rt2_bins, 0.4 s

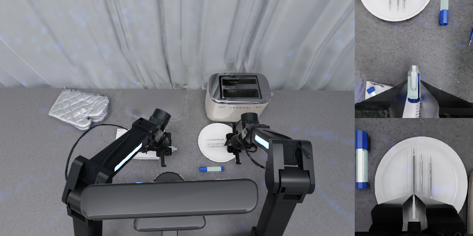R 386 -234 38, 18 31 -93, 98 -3 18, 3. L 366 8 104, 5 -28 -96, -100 0 -6, 18. Camera 70 -19 929, 47 -1 -89, -6 -100 -2

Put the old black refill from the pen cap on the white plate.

0 128 126 118 127 128 128 255 128 128 128 128 128 128 255
